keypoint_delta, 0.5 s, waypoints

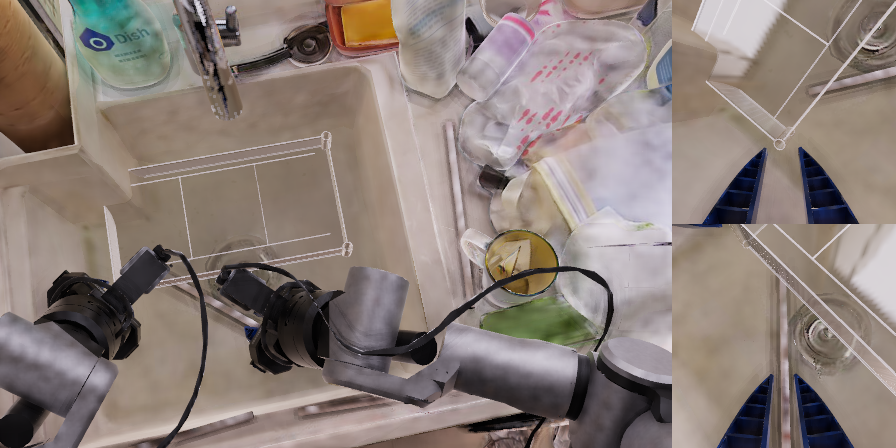R -105 1025 145, -50 85 17, 49 11 87, 20. L -292 987 174, -6 91 42, 72 33 -61, 31. Camera 910, 0 96 27, 100 0 0

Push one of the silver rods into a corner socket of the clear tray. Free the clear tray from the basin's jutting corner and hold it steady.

R500505499499499506495498499 L498505502496498503503501497
